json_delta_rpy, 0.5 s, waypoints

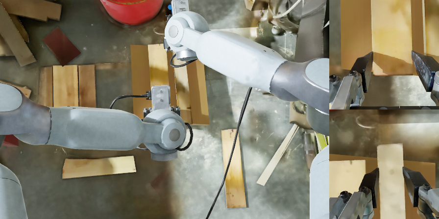R 564 -53 93, 22 2 -97, 4 -100 -1, 32. L 380 6 108, 35 0 -94, 1 -100 0, 50. Camera 132 12 1330, 20 -1 -98, -6 -100 0

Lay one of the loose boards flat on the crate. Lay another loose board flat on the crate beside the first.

{"right": {"position": {"x": -1.1, "y": 4.2, "z": -12.1}, "rotation": {"roll": 0.0, "pitch": 0.5, "yaw": -0.5}, "grip": 0.20}, "left": {"position": {"x": -2.1, "y": -2.7, "z": -12.8}, "rotation": {"roll": 0.0, "pitch": -0.1, "yaw": 0.0}, "grip": 0.37}}
